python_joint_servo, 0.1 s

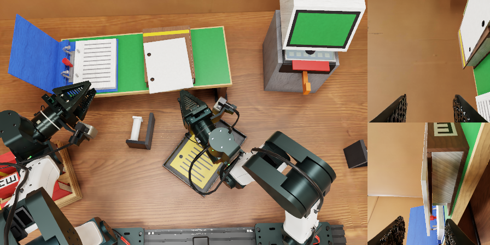R joints 43 112 31 81 14 90, 358 29 162, 87 49 0, 0 0 -100, 36. L joints 29 84 33 51 76 91, 347 257 260, 68 -73 0, 1 0 -100, 40. Camera 16 22 931, 34 1 -94, -3 -100 -2
right.servo_j([0.758, 1.956, 0.533, 1.421, 0.239, 1.568])
right.gripper.move(0.036)
left.servo_j([0.509, 1.463, 0.571, 0.886, 1.328, 1.586])
left.gripper.move(0.040)

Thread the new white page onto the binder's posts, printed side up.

right.servo_j([0.744, 1.991, 0.603, 1.385, 0.224, 1.568])
